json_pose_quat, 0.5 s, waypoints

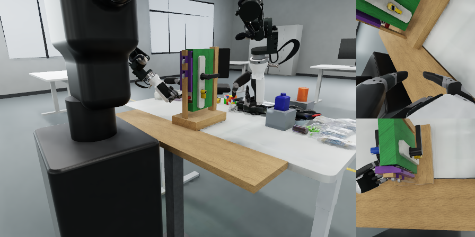R 405 -235 167, -18 77 -61, 57 -42 -70, 23, tips -3 114 203, -4 158 209, -13 120 143, -34 125 145, -52 130 146. L 415 83 159, 64 -76 11, 19 3 -98, 10, tips 11 120 204, 12 152 207, 20 120 144, 41 126 145, 59 131 145. Camera -231 -769 348, 55 78 -30, 81 -58 -1
{"right": {"position": [0.405, -0.235, 0.167], "rotation": [0.439, -0.841, -0.311, -0.055], "gripper": 0.023, "thumb": [-0.003, 0.114, 0.203], "index": [-0.004, 0.158, 0.209], "middle": [-0.013, 0.120, 0.143], "ring": [-0.034, 0.125, 0.145], "little": [-0.052, 0.130, 0.146]}, "left": {"position": [0.415, 0.083, 0.159], "rotation": [0.312, -0.176, 0.645, -0.675], "gripper": 0.010, "thumb": [0.011, 0.120, 0.204], "index": [0.012, 0.152, 0.207], "middle": [0.020, 0.120, 0.144], "ring": [0.041, 0.126, 0.145], "little": [0.059, 0.131, 0.145]}}

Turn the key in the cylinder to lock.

{"right": {"position": [0.405, -0.236, 0.167], "rotation": [0.437, -0.843, -0.309, -0.057], "gripper": 0.026, "thumb": [-0.003, 0.115, 0.203]}, "left": {"position": [0.414, 0.082, 0.160], "rotation": [0.238, -0.251, 0.664, -0.663], "gripper": 0.000}}
